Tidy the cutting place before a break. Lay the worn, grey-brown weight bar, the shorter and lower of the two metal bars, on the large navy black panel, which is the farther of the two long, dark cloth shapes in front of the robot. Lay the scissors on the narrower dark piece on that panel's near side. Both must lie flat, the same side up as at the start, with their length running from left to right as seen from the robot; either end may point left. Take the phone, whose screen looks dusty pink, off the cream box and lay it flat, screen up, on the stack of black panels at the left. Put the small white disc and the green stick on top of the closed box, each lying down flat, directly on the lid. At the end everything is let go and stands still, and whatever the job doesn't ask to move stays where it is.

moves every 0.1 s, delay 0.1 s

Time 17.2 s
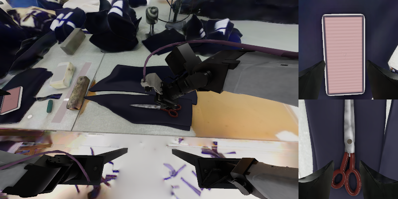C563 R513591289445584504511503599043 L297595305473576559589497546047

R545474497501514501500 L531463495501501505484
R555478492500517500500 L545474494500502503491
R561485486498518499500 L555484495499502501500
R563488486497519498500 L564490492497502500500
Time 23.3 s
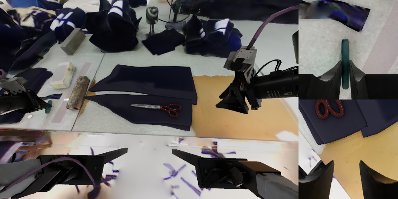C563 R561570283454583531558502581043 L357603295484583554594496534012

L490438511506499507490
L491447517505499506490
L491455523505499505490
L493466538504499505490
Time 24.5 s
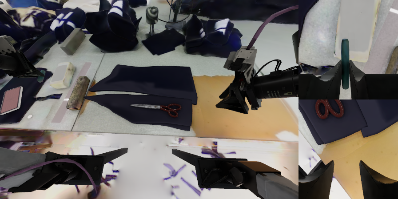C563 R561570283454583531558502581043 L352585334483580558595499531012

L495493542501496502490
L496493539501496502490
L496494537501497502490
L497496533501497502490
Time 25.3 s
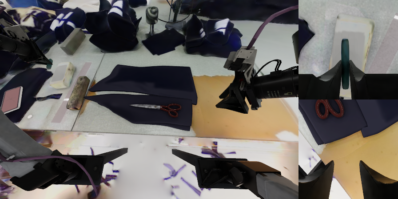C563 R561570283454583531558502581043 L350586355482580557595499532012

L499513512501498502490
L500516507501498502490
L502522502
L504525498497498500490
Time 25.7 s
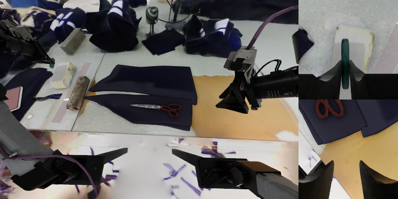C563 R561570283454583531558502581043 L349591359480578560595500532012

L504518499498498500490
L503514500
L504513499
L504510499
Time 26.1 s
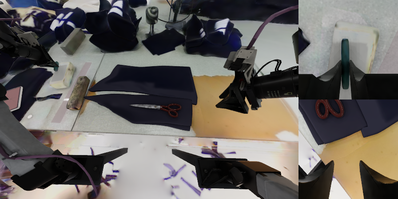C563 R561570283454583531558502581043 L349595359480578559595500532012

L504506499
L503503500
L503503500
L503503500
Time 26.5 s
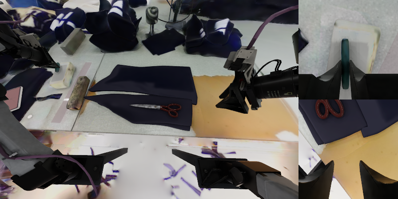C563 R561570283454583531558502581043 L349596358480578559595499532012

L503503500
L503502500
L502501500
hold
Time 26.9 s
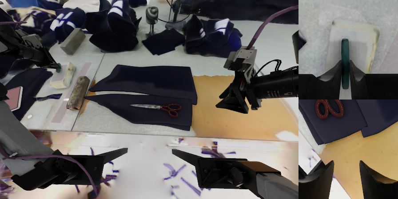C563 R561570283454583531558502581043 L350597358480579558594500533012

L499498500
L499498500
L500497500
L500497500
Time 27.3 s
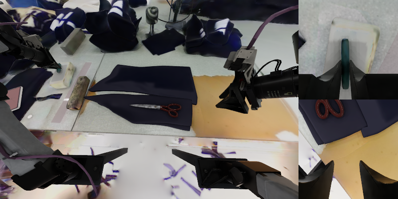C563 R561570283454583531558502581043 L350598358480579558594500533012

L500497500
L500498500
L500498500
L500498500
L500497500
L500497500
L500497500
L499497500
L500497501
L500497501
L499497501
L499497500
L500497501500500501525
L500497501500500501525
L500497501500500500519
L500497501
L500497501
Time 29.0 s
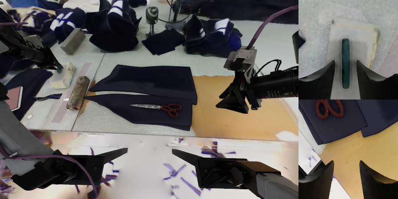C563 R561570283454583531558502581043 L350598358480580557594500534035

L499496502
L499496502
L499492502
L499489501
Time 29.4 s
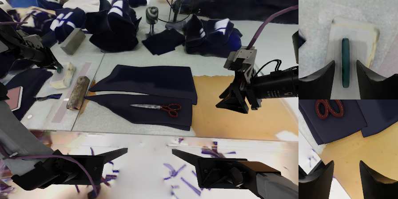C563 R561570283454583531558502581043 L350597358480579557594500534035

L499480501
L499472501
L497468498
L496472494
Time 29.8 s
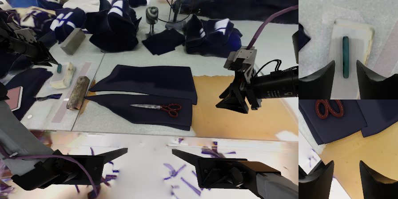C563 R561570283454583531558502581043 L350587358479579558594500534035

L493484480498498499500
L489486470498497499500
L485487454498496499500
L480492439496495499500
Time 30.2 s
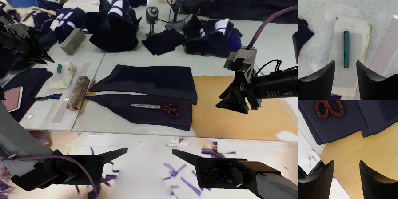C563 R561570283454583531558502581043 L350582351479581555594500535035

L477498431495494498500
L479504429494495497500
L482507429494496496500
L483507429494497496500
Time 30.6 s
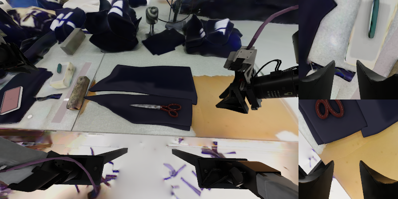C563 R561570283454583531558502581043 L343580329476584548590500544035

L484506429495497496500
L486506428495497496500
L488511430494497496500
L489517433494498495500
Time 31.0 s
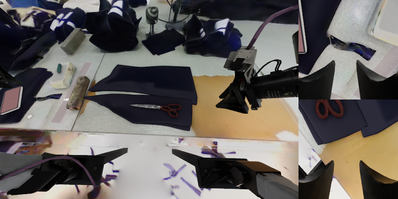C563 R561570283454583531558502581043 L336580306474587542586501551035

L491531440494498495500
L494542446494498494500
L497547459495498495500
L500546468496499495500
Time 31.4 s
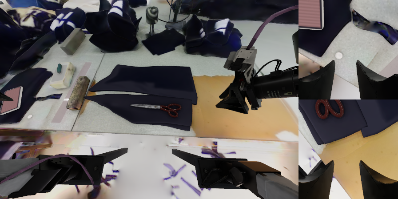C563 R561570283454583531558502581043 L332589288475590535583501556035

L502536478497500496500
L504530482497500496500
L505523487498500496500
L506519489498500495500
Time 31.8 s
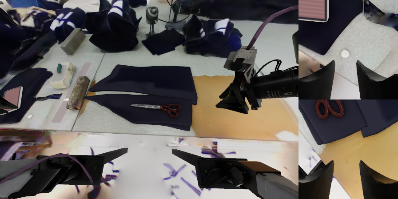C563 R561570283454583531558502581043 L331595285475591534583502556035

L505517490498500496500
L505516491498501496500
L505516491498501496500
L505516491498500496500
L504514493499500496500
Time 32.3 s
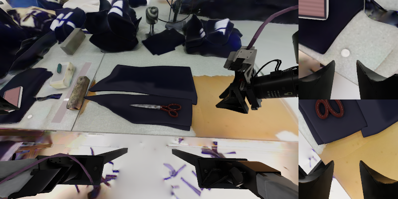C563 R561570283454583531558502581043 L332596283476591533583502556035

L503511497499500497500
L502508499
L502507500
L502505500
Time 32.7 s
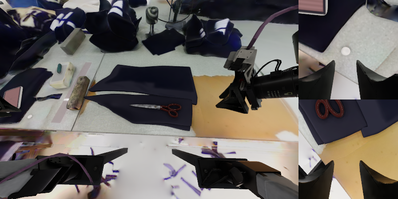C563 R561570283454583531558502581043 L332598282477592532583501556035

L501502500
hold
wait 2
L500505500
L499510500
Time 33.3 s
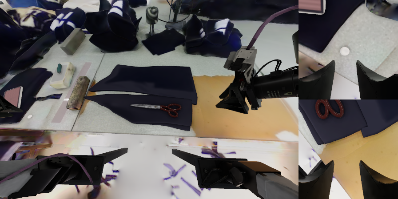C563 R561570283454583531558502581043 L332599282478592532583500556035

L500519498
L500525497
L501523496
L501518496
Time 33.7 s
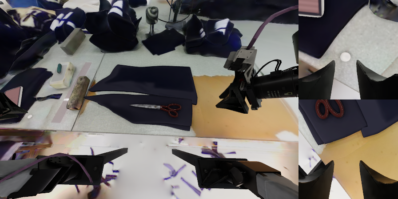C563 R561570283454583531558502581043 L332605282477592533583500556035

L500512498
L500510499
L500510499
L501510499
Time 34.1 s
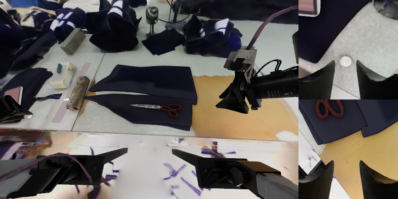C563 R561570283454583531558502581043 L332609282478592532583500556035

L500507499
L500503499
L500502499
L500502499
L500502499
L500502499
L500502499
L500502499
L500502499500500500465
